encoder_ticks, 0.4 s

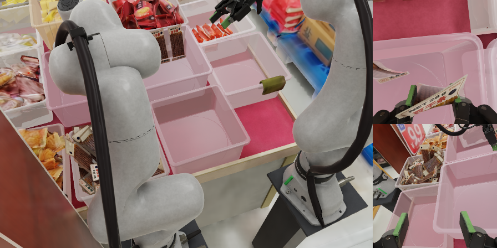R joints -9 19 -7 -104 56 79 -107, 536 -184 384, -22 89 -40, 93 7 -37, 76. L joints -7 32 4 -100 -22 146 25, 728 202 205, 26 -20 -94, -18 -97 15, 52. Camera -283 304 1113, 53 -24 -82, -41 -91 0
1944,2260,1968,862,2680,2947,827,76,1968,2410,2092,907,1795,3714,2328,52

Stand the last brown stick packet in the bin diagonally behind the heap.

1944,2253,1967,854,2680,2949,827,76,1965,2437,2099,944,1801,3701,2306,14
